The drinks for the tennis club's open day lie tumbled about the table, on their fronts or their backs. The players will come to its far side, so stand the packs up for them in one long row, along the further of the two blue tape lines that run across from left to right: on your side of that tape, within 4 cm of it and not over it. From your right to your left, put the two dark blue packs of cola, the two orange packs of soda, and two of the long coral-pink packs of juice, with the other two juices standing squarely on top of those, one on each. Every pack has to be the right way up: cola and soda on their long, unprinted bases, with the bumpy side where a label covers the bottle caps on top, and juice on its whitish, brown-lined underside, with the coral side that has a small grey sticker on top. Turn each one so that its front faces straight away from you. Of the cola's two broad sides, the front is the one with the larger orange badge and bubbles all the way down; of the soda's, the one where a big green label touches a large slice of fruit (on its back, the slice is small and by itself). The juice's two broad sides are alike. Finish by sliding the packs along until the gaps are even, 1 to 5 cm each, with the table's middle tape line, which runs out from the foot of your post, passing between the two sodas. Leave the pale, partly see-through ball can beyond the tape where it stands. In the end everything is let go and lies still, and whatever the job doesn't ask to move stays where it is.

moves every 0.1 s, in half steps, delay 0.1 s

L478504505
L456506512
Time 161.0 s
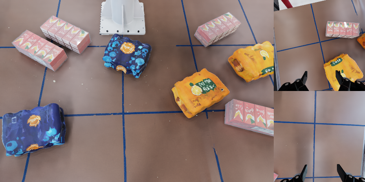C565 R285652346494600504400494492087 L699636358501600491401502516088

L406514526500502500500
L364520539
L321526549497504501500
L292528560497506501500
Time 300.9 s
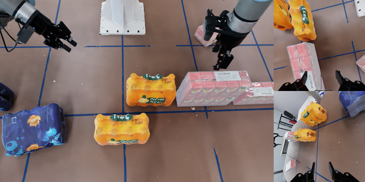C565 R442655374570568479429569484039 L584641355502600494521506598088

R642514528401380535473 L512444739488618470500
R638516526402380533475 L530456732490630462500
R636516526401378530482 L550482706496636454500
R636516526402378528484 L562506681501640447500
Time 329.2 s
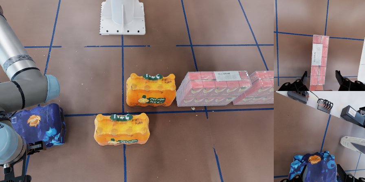C565 R411663267469595504408471474087 L659630336488599490514491401088

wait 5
R503524499
R506546496500498500500
R509594495
R515634496500496500500
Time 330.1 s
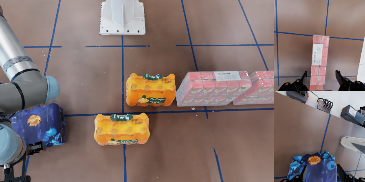C565 R410664267469595504408471474087 L659630337488599489514491401088

R514658498
R512670499
R504634515
R498596528
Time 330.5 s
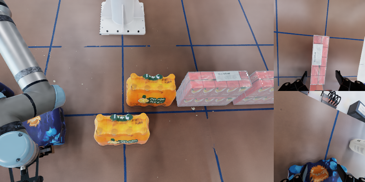C565 R411680266469595504408471473087 L659630337488599489514491401088

R478556556500518500500
R461530577500534500500
R444516602500554500500
R437508623502566501500
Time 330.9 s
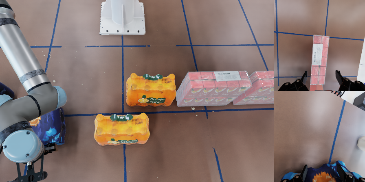C565 R409691271469595505407471478087 L659630337488599489514491401088

R439506637502574501500
R443502646502578501500
R455502654502580501500
R467502657500580500500
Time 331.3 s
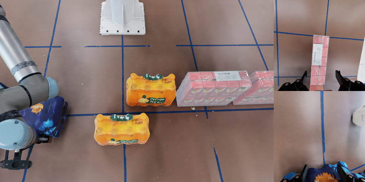C565 R402692284471595513404471502087 L659630337488599489514491401088

R491500658500566500500 L476500504
R511500656500552500500 L454500509
R532500655500536500500 L399500520
R546500653500524500500 L355498530501500498500
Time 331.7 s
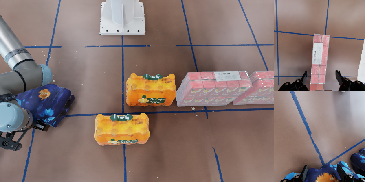C565 R398692304477595521410471533087 L657630337488599489514491401088

R545500655503532499500 L310500540501498498487
R540500657503544499500 L281498545499498497487
R539500659501558498500 L263498550499498497471
R539500659500570500500 L250498553498498499471
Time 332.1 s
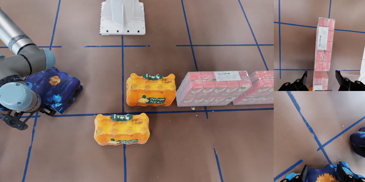C565 R402692320479595524415471543087 L640630340488599490514491401087

R547498656500576500500 L246498553497498501462
R556498651500578500500 L243498554496496505463
R563498632501568498500 L242496556497496507460
R565498613503556499500 L241496555497494512460
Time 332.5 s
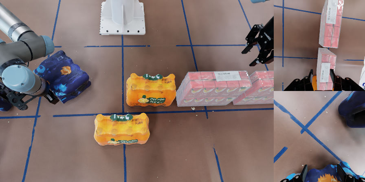C565 R407692338487595528431471566087 L610630346489599489515490402058

R542470574503538499500 L241496555498494514460
R517442539503522499500 L241496555498492519465
R504386515500512500500 L240496557499492521477
R498338504 L240496557499490524482
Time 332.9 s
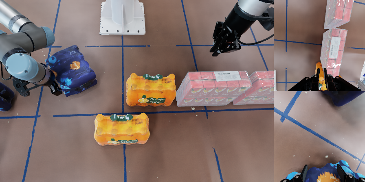C565 R413689350494595531447470580087 L575630353484598487518490402012

R499298493497496496500 L238496556501490529495
R502274487497490492500 L238496556503488530500
R507274472490460471500 L238496556508488535500
R514280458483430452500 L241496555509486536500
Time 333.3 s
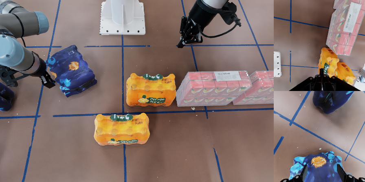C565 R412668350495595531447471580087 L544630359474595486523492403000

R518322435477408438500 L241496555513486537500
R524360414472394429500 L241496555515484538500
R526408415474400434500 L238498556518484537500
R529444421476410440500 L238500556520484536500
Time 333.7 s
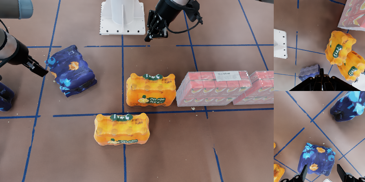C565 R414647344506597525423489563087 L516629365462592488528499404000

R527470462478418445500 L242518556521484535500
R527486504479420446500 L245536555523484535500
R524498556476410440500 L267578550523486531500
R523508595475400432500 L287616546523486531500
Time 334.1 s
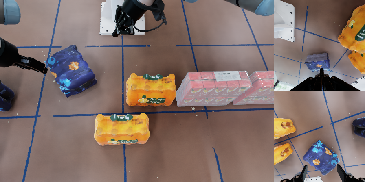C565 R418640336522595521406516529087 L485631371449586492534512407000

R520540612473392427500 L331656537518490522500
R518570615472390424500 L371684529513492515500
R511588592478406436500 L414672521508496511500
R506594567480424448500 L448654515505498504500
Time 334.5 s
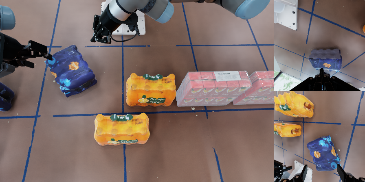C565 R421644348542588525413546482087 L459648376440580497537524410000

R502572543488448465500 L472608508
R499550524493468479500 L486568506
R500528513496482489500 L494536504
R501514507498492495500 L496516503
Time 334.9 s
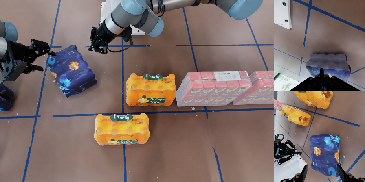C565 R421653354549581531430558459087 L455663378439579498537526411000

R502508505 L497508501
R503504504
hold
hold
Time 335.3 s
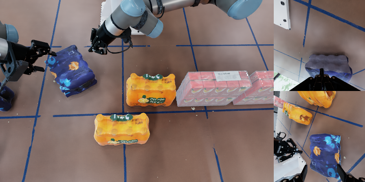C565 R421655354550581532432559456087 L454665378439579498537526411000

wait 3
R494516499500498500500 L495514502500498500500
R490532497 L489530504500496500500
R489570499500494500500 L487568505
R489602499 L487602505500494500500
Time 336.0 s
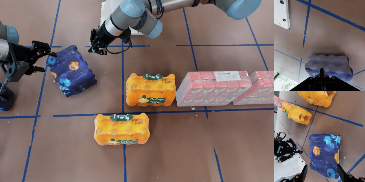C565 R421657355549581532432559456087 L454666378438579497537526411000

R494622499 L489624504
R496634500 L495636502
R498610499 L497612501
R500584500 L499584502
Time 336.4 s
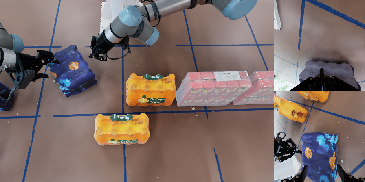C565 R420670354549581533433559455087 L452679378439579496539526412000

R514552509 L486552491
R527528517 L473530483
R532514522 L469516481
R534506521 L470508479
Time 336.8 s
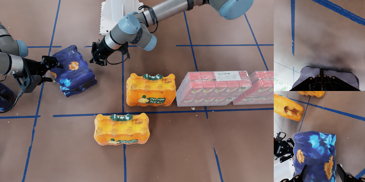C565 R420678355549581533433559455087 L452687378439579496540526412000

R531496519496500503500 L481504484499500502500
R526486515495500506500 L492504489
R524478514492500512500 L501506494497500505500
R525470517490498515500 L505506498495500506500
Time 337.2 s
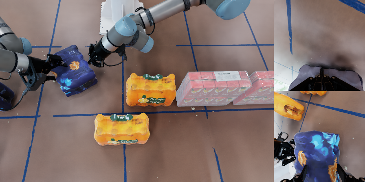C565 R424678357548582532432557455087 L448688376438579496539526412000

R528464520486498520500 L507506499494500508500
R533458523482498524500 L510506503492500512500
R542454529480498528500 L511508505492500512500
R545450531478498532500 L513510506491500514500
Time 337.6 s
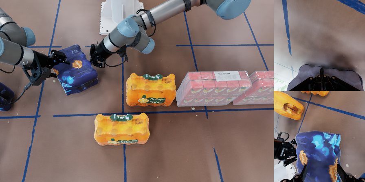C565 R426676359542586528428550453087 L449689376436577495539526411000

R550450535477498533500 L514512507491500514500
R554448539476496535500 L516512508489500513500
R560450542476496535500 L516514508489500513500
R562452546476496535500 L516514508489500513500
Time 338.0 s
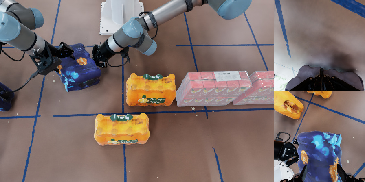C565 R432670362527594518421533448088 L451691378432573492537525411000

R564456546477496533500 L518514509491500514500
R566460547477498533500 L520512510491500514500
R566466547479498530500 L524508514493500510500
R565470545480498528500 L528506516495500506500
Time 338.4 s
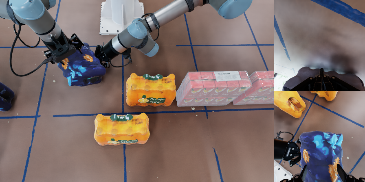C565 R439665367513599509418515445088 L453693379428569489536523410000

R563472544484498524500 L541500526
R564474542487498518500 L552496536
R567474545492498512500 L582476546
R571476547495500506500 L609460555
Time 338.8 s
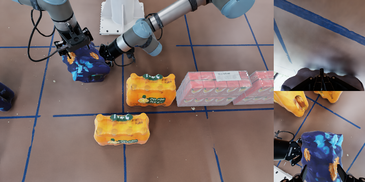C565 R446662372502600502417502444087 L457694382427567488536523409000

R576476550 L632446561
R580478552 L649440565
R582480555 L642436560
R584484556 L631434552
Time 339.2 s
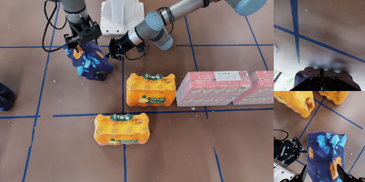C565 R455659378500600500417500444087 L471688389427567488535523409000

R585490559 L604442537
R585496559 L581448526
R564468542 L568442515500500500518
R544440528 L562432510500500500518
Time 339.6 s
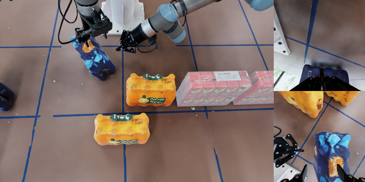C565 R463658384500600500417500444087 L484681393427567488535523409000

R521422501500502500500 L577400506500500500540
R506410483500504500500 L592370502500500500540
R500430478 L603352503500500500540
R497450479 L607342503500500500540
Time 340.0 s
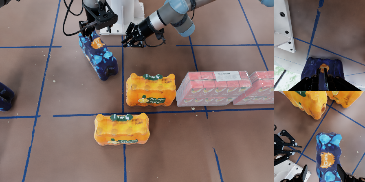C565 R468650386499600500417499445087 L493670395426567488535523409026

R500470487 L595362501500500500540
R499484493 L580384501500500500540
R500490496 L555422500500500500535
R501494498 L536452499500500500529
